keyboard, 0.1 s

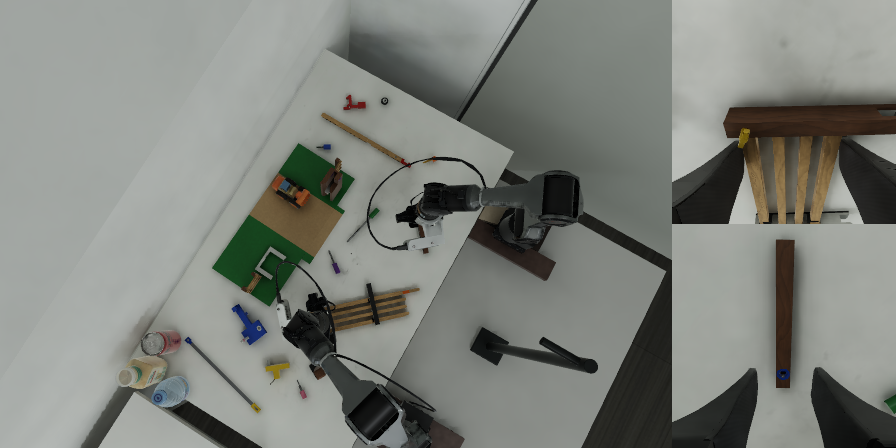R 223 1388 251, 0 100 0, -98 0 -18, 36. L -22 1419 -11, 24 97 7, -21 -1 98, 65. Camera 1440, 0 99 17, 100 0 0

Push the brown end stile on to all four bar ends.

R> f5 w1 L> x40
